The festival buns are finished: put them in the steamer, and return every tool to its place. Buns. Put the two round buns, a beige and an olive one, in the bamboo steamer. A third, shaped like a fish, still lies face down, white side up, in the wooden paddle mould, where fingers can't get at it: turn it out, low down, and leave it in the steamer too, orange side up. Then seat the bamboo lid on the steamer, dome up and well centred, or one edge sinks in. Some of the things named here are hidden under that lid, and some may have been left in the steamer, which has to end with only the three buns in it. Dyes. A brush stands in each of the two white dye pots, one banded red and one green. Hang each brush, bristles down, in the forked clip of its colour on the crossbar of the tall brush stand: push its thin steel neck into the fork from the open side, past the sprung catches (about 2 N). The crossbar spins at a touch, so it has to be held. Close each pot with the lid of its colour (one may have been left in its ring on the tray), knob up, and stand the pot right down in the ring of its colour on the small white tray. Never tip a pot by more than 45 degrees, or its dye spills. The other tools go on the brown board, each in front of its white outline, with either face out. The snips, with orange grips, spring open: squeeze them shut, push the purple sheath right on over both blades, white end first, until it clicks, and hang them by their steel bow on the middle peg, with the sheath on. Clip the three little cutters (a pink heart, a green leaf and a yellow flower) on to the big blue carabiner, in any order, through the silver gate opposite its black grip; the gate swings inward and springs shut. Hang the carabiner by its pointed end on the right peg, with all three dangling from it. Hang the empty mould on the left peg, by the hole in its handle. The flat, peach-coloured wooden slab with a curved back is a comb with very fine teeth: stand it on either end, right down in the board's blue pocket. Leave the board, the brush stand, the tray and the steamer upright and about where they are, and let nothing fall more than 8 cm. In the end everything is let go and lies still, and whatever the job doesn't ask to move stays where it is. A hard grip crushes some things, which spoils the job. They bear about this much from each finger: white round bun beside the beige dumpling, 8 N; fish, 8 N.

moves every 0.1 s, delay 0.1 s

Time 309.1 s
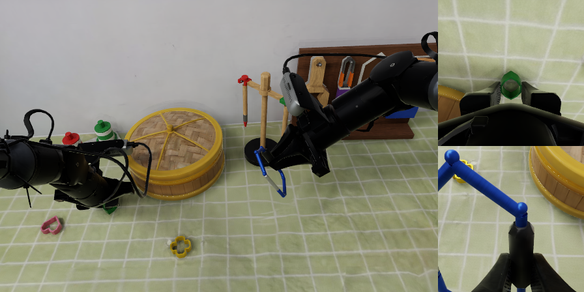C544 R515603344426567499496498600012 L433632349497593536400499493028

R486497494497501503490
R487498494498501503490
R488498495498501503490
R488498495498501503490
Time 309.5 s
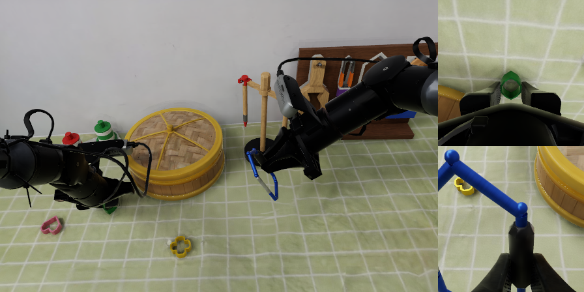C544 R512603343424565497497501600012 L433632349497593536400499493028

R490497496498500503490
R493497497
R495497497
R496497497
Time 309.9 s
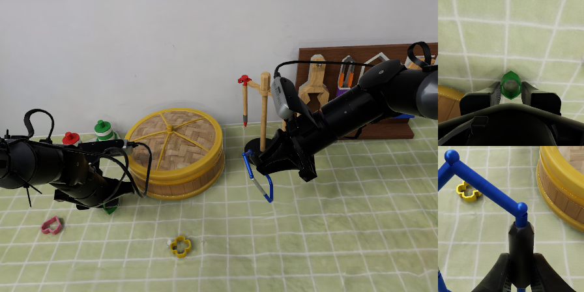C544 R510603342423564497498502600012 L433632349497593536400499493028

R496496497
R496496497
R497497497
R498498498
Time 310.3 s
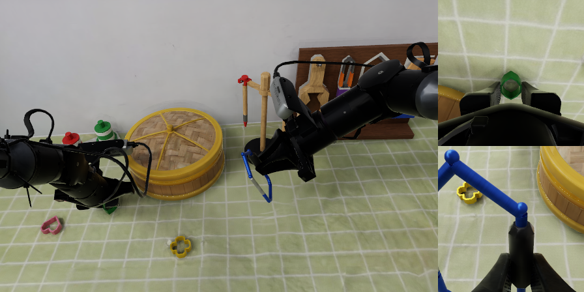C544 R510603342423563496498503600012 L433632349497593536400499493028

R499498498
R499498499
hold
R500498500
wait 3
L505488498501501499490
L511476495
L523472491503502498490
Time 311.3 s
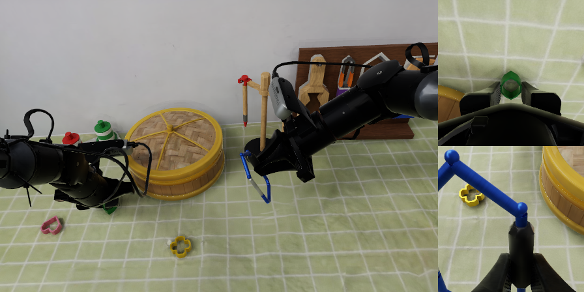C544 R509602342422563496497503600012 L433632349497594535400499494028

L534471489506502497490
L540474488508502496490
L528481492506501497490
L528481493507502496490
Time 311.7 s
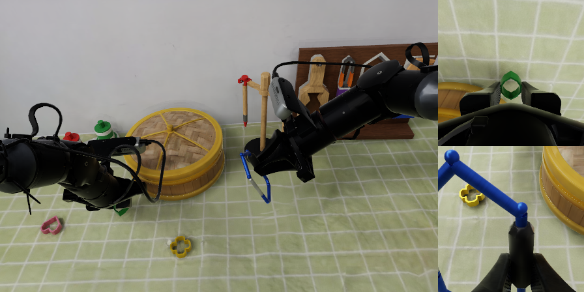C544 R509602342422563496497503600012 L443626343500593536400502497028

L532479493508503496490
L539477490509504495490
L530480495509503496490
L529480495509503494490
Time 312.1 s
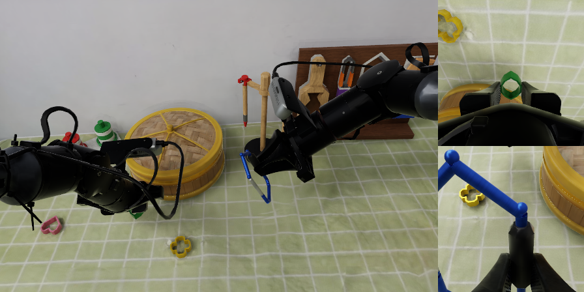C544 R509602342422563496497503600012 L453622339504592539400505500028

L533478493509503493490
L539476490509504492490
L531479494508503494490
L531480494507503493490
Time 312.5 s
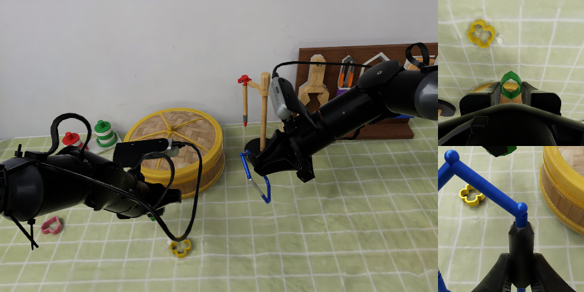C544 R509602342422563496497503600012 L463618335510590543401509504028

L534479492508503492490
L541476489508504491490
L531479493507503492490
L531479493507504492490
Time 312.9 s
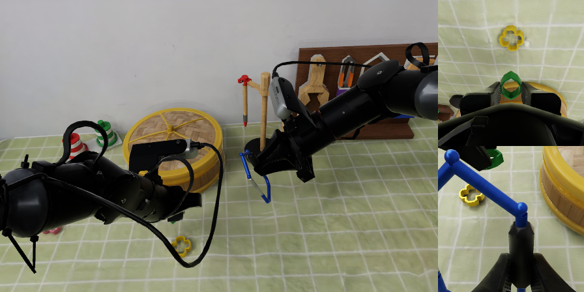C544 R509602342422563496497503600012 L473614331516587546401514508028

L535478491507504491490
L542476488507505489490
L532479492506503491490
L532478492506503490490
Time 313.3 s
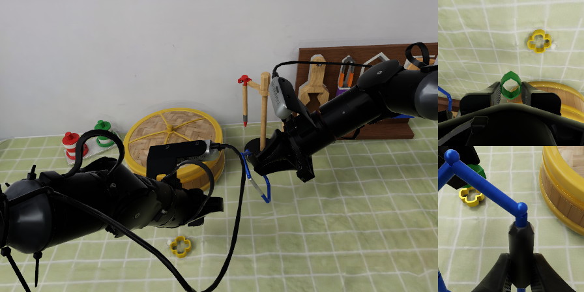C544 R509602342422563496497503600012 L483611327524585547403520513028

L535476491506504489490
L542473488506505487490
L533475493506504489490
L532475495505503489490
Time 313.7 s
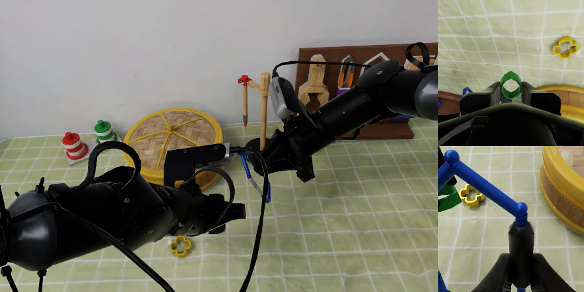C544 R509602342422563496497503600012 L492608323531582548405527516028

L531476495505503490490
L531476495505503490490
L528478496505502490490
L524480497504502491490
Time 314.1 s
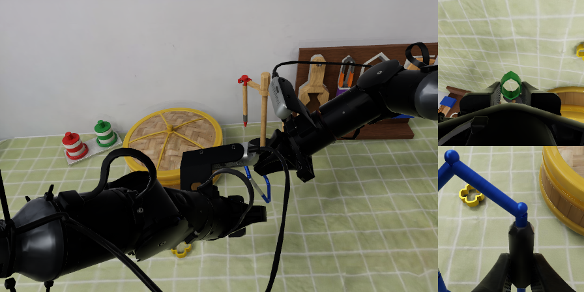C544 R509602342422563496497503600012 L500605320537579548407532519028

L521481498504502492490
L516484500503502493490
L514486503503502494490
L513487507503501494490
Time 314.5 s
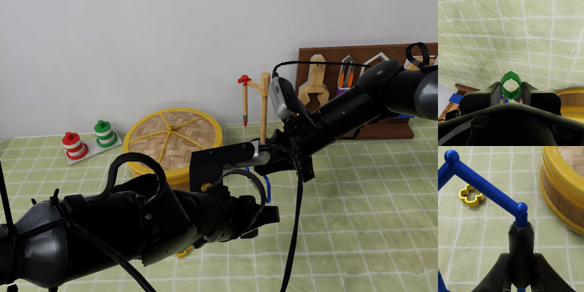C544 R509602342422563496497503600012 L504603318541578548409535520028

L514488508503501494490
L514489509503501494490
L513489510502501495490
L511488508502501495490
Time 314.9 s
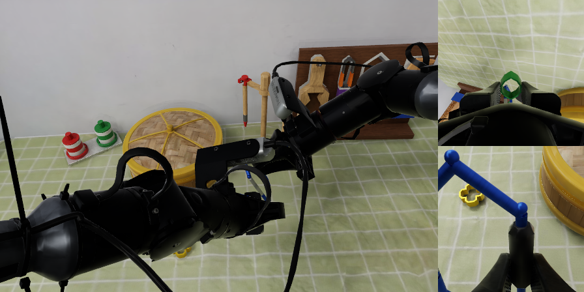C544 R509602342422563496497503600012 L506603320542577548409537521028

L509488506503501495490
L506489504503500496490
L505490504503500496490
L505490504503500496490
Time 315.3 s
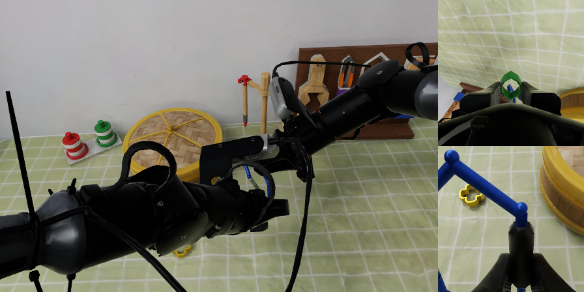C544 R509602342422563496497503600012 L508603320543577547410538522028

L505490504503500496490
L504491503502501497490
L503492503
L502494502
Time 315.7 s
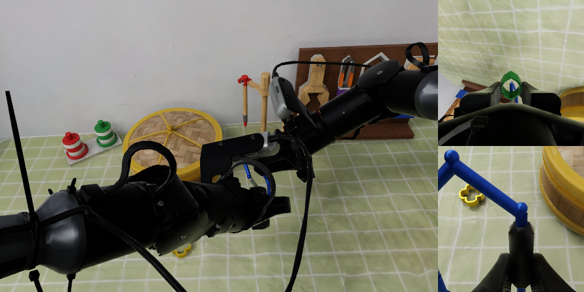C544 R509602342422563496497503600012 L509602321545575548411539522028

L501496501
L500497500
L500498500
hold
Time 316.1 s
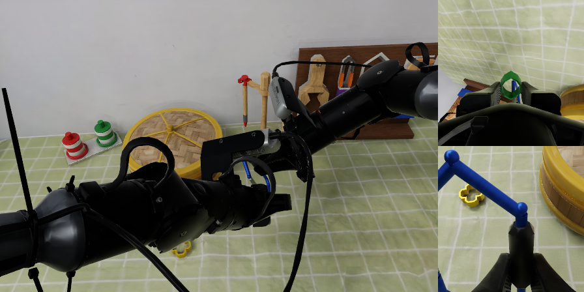C544 R509602342422563496497503600012 L509601321546574548411540523028

hold
hold
L500498503
L500497507
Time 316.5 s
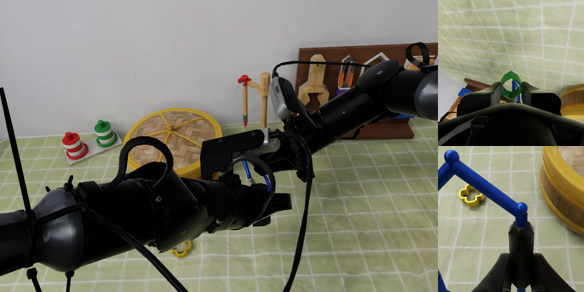C544 R509602342422563496497503600012 L509600322546574549411540523028

L500498510
L499501511
L499506511
L498509510498499502490
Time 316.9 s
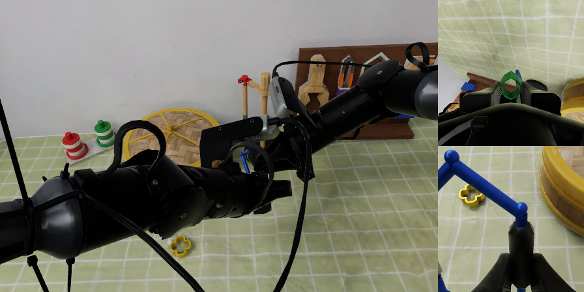C544 R509602342422563496497503600012 L510597325548572550412542524028

L498510510498499502490
L497511510498499503490
L498513508498499503490
L498515505498499503490
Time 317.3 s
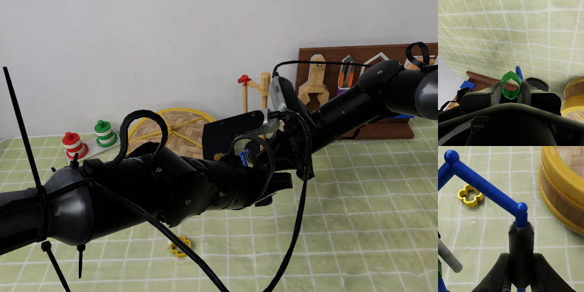C544 R509602342422563496498503600012 L511597328548572550412542524028

L499516503498499502490
L499516502
L500517501
L500518500498500502490
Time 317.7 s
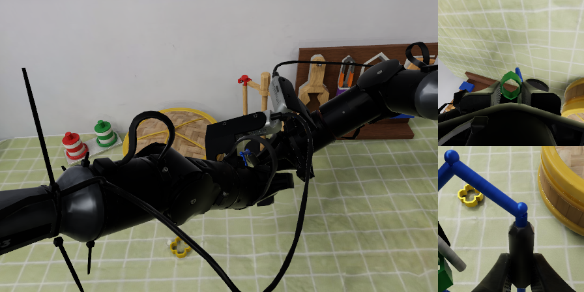C544 R509602342422563496498503600012 L512599329548572550412542524028

L500518500498500503490
L500519499498500503490
L500520499498500503490
L501520499
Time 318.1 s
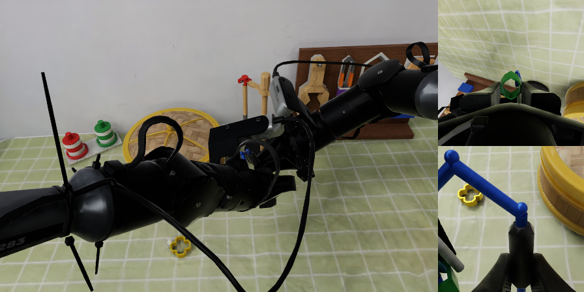C544 R509602342422563496498503600012 L512601329548572550412542523028

L499518498
L498515497498500503490
L497513497498500503490
L498512497
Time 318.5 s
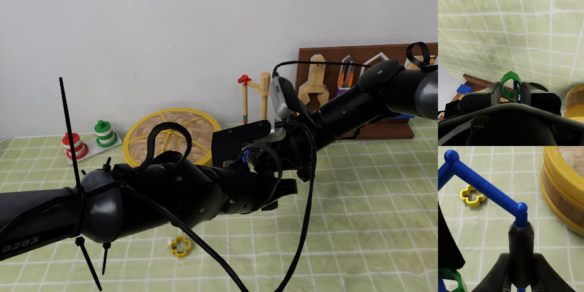C544 R509602341422563495497504600012 L513603329547572550412542523028

L498512497
L498511497
L498509498
L498506499
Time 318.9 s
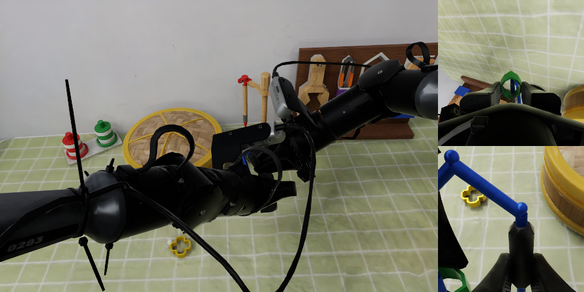C544 R509602341422563495497504600012 L513605329546573549411541523028

L499503499
hold
hold
hold
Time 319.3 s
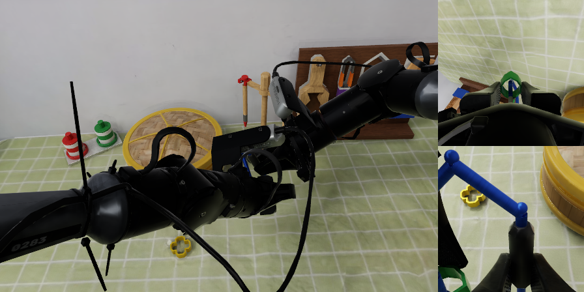C544 R509602342422563496497504600012 L512606329546574549411540522028

hold
hold
hold
L500500500500500500514
L500500500500500500513
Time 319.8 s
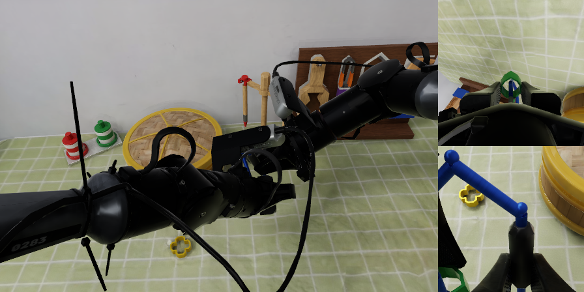C544 R509602342422563496498503600012 L512606329546574549411540522030

L499501500500500500509
hold
hold
hold
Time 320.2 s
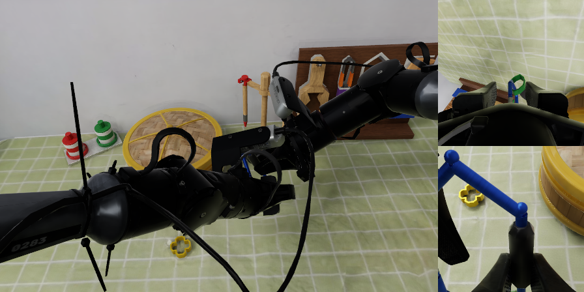C544 R509602342422563496498503600012 L512606329546574549411540522040

L497494486
L493489473
L495488476
L483487482501502500516
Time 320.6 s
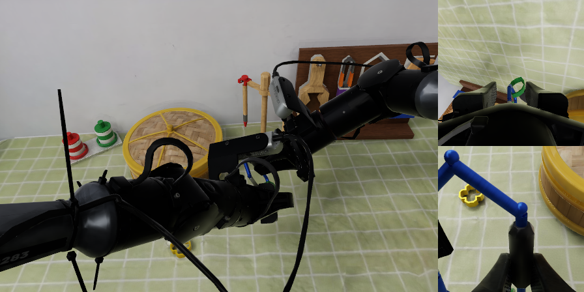C544 R509602342422563496498503600012 L511605324545575549411540522040

L471489487501504502516
L466490487501505503509
L462492495501506504500
L460494501502507504500
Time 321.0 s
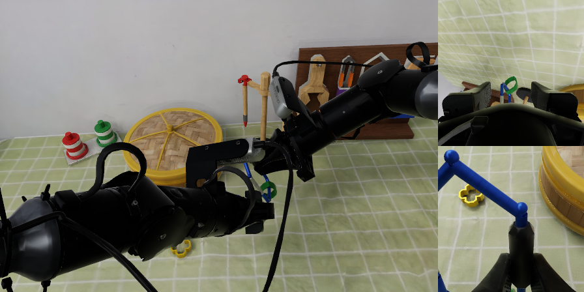C544 R509602342422563496498503600012 L502602320546575548411538526055

L457496504502508505500
L469496502501506503500
L470497502501506503500
L466497503501507503500
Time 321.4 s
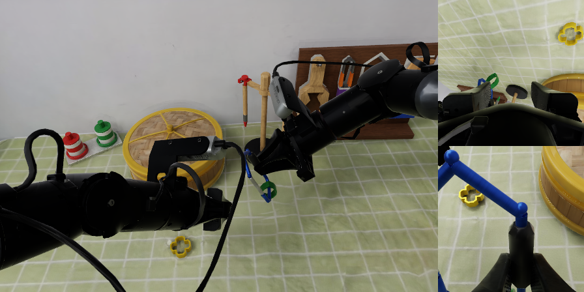C544 R509602342422563496498503600012 L490602322545577546411533533055

L460497505502508504500
L471496502501507503500
L471497502501507503500
L467499502501507503500
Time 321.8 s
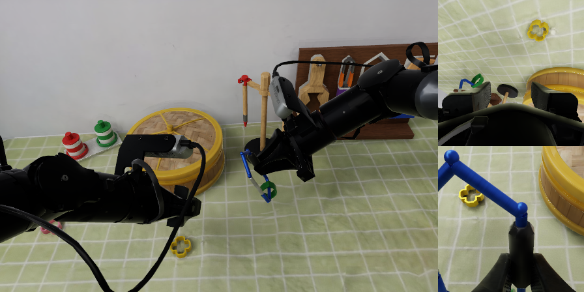C544 R509602342422563496498503600012 L478602324544578544412528539055

L461499504502508504500
L472498502501507502500
L472499501501508502500
L469501502501508503500
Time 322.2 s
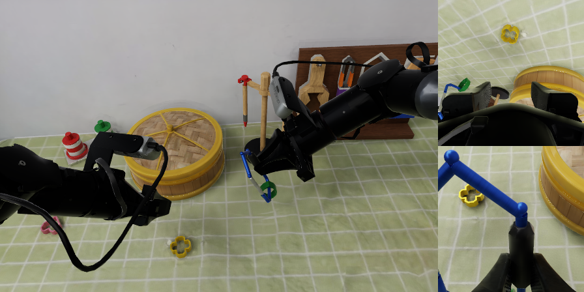C544 R509602342422563496498503600012 L465602326543580542414523545055

L463503504501509503500
L473502504501507502500
L473503505501507502500
L470504506502507502500
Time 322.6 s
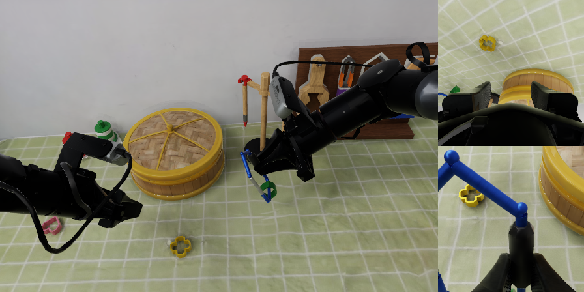C544 R509602342422563496498503600012 L454604327542581540416518551055

L463506507502508503500
L473503506501507502500
L473504506501507502500
L469506505501507503500
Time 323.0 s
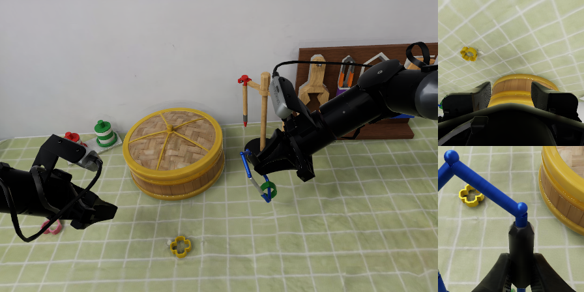C544 R509602342422563496498503600012 L443606329542582539419514557055

L463510505501509504500
L472508504501508503500
L472508504501508503500
L469509504501508503500
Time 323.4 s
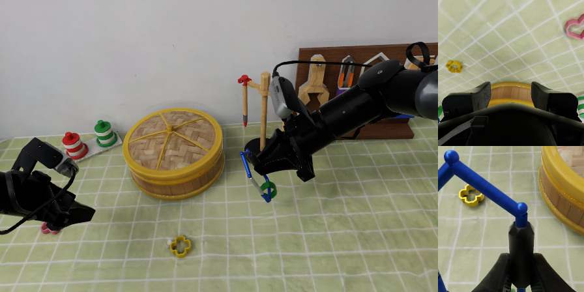C544 R509602342422563496498503600012 L432610331540584537422510562055

L463512505502509504500
L472509503501507503500
L473509503501507503500
L473508504501507502500
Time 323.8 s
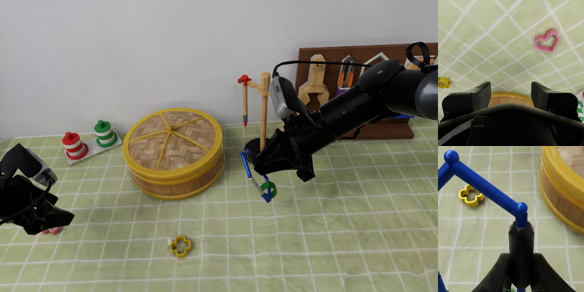C544 R509602342422563496498503600012 L421614332539585535426506567055

L472508504501507502500
L476507503501507502500
L483505502500506501500
L487504501500505501500
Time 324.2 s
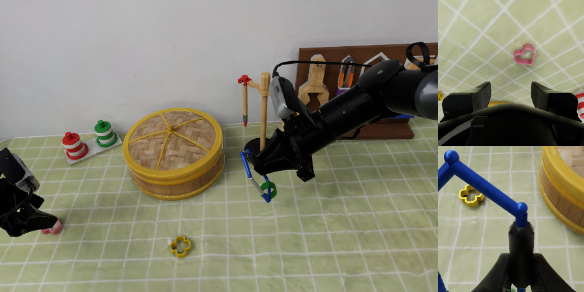C544 R509602342422563496498503600012 L411617334538586534430502571055

L490502501500504500500
L491502501500503500500
L492501501500503500500
L493501501
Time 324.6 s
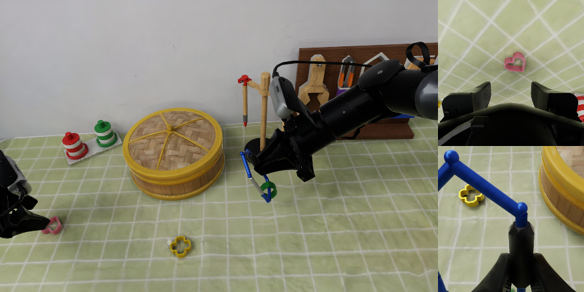C544 R509602342422563496498503600012 L407619334537587533432501573055

L493501500500503500500
L493501500500503500500
L496500500
hold
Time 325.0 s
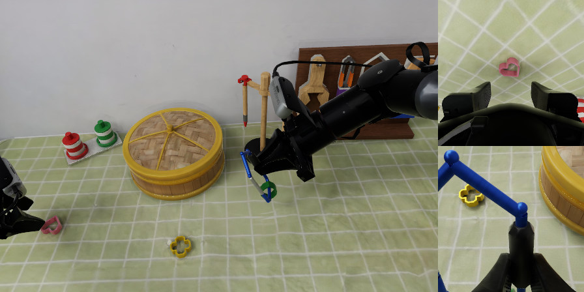C544 R509602342422563496498503600012 L404620335536587533433500574055

L501498500
L502498500
L502498499
L501498499
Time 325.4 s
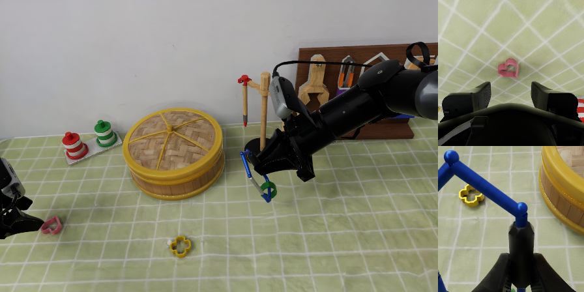C544 R509602342422563496498503600012 L404620335537587533434500575055

hold
hold
hold
hold
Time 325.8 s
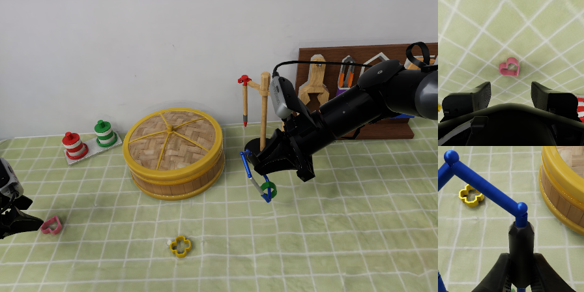C544 R509602342422563496498503600012 L404620335538587532434501575055

L502509502
L504517503
L504516504
L504517504
L505516504
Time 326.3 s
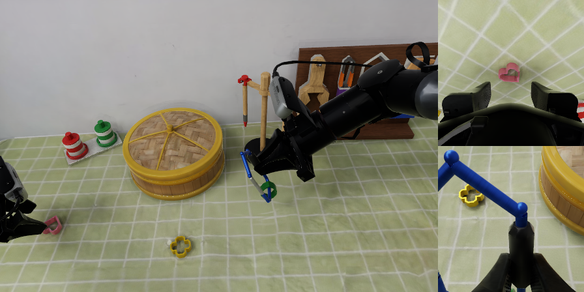C544 R509602342422563496498503600012 L405623335538587531435501576055

L505516504
L504514504
L504511503
L504510503
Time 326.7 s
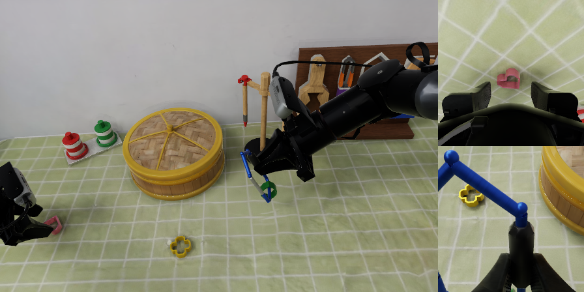C544 R509602342422563496498503600012 L405628336538587531435501576055

L504510503
L504511503
L503510502
L503508501
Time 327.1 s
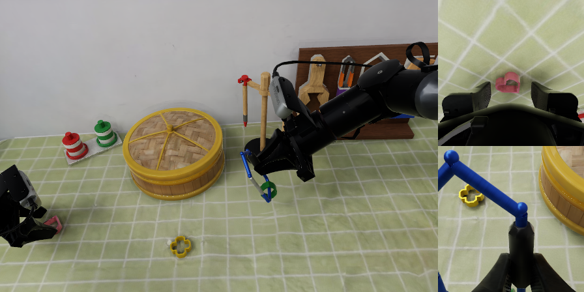C544 R509602342422563496498503600012 L406630336538587531435501576055

L503505501
L502503501
L502502501
L502502500500499500492
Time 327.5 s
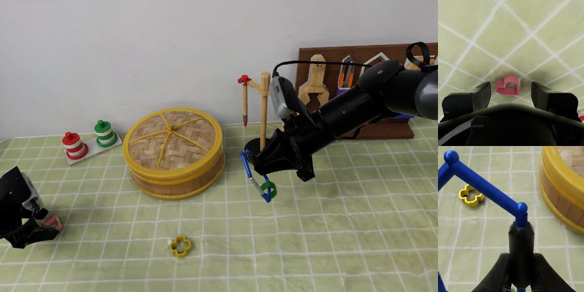C544 R509602342422563496498503600012 L406631336538587532435501576055

L502502500500499500492
L502502500500499500490
L501501501500499500494
L501501501
